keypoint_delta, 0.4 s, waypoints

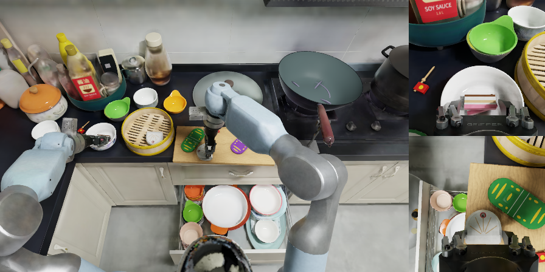R 10 842 525, -12 99 -1, -5 0 100, 66. L -437 862 601, 8 76 65, 99 0 -12, 67. Camera 891, 0 82 58, 100 0 0

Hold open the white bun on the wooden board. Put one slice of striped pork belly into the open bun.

R500500500497500542502500459 L501500500447499508551499495
